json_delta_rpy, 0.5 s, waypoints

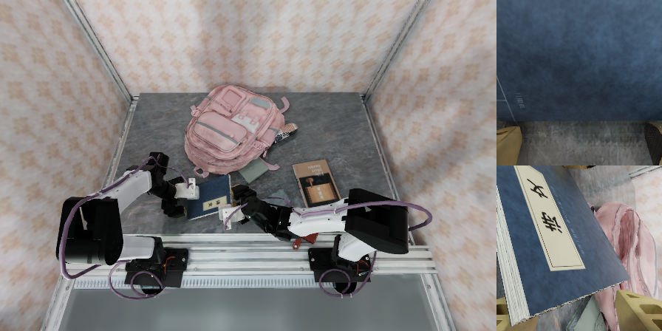R 197 52 82, 64 61 -47, 57 3 82, 50. L 205 238 13, 4 -32 -95, -99 -11 0, 84. Camera -114 0 849, 49 0 -87, -1 -100 0

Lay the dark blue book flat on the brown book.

{"right": {"position": {"x": -14.9, "y": 25.1, "z": 10.0}, "rotation": {"roll": -4.9, "pitch": -5.1, "yaw": 12.5}, "grip": 0.50}, "left": {"position": {"x": -4.3, "y": -4.3, "z": -6.0}, "rotation": {"roll": -0.9, "pitch": 0.5, "yaw": -0.8}}}
